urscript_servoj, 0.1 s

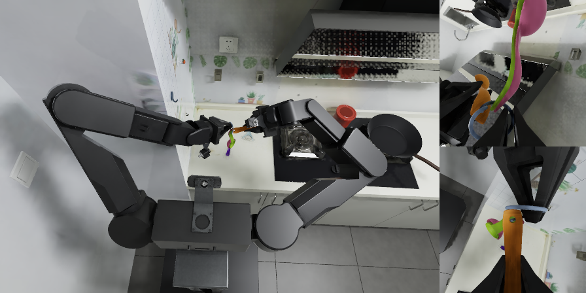R joints -96 54 64 -110 -96 53 64, 332 -123 529, 14 68 -72, 85 29 45, 14. L joints -33 -162 53 129 -14 -10 -20, 336 -60 531, 50 -77 -39, 70 63 -34, 6. Camera -185 -45 1271, 51 1 -86, 5 -100 1
servoj([-1.6669, 0.9405, 1.1227, -1.9117, -1.6694, 0.9278, 1.1096]) # right
rq_move(218) # right
servoj([-0.5838, -2.8312, 0.9262, 2.2488, -0.2409, -0.1741, -0.3512]) # left
rq_move(241) # left

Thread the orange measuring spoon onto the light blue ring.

servoj([-1.6571, 0.9405, 1.1228, -1.9068, -1.6704, 0.9357, 1.1065]) # right
rq_move(255) # right
rq_move(255) # left
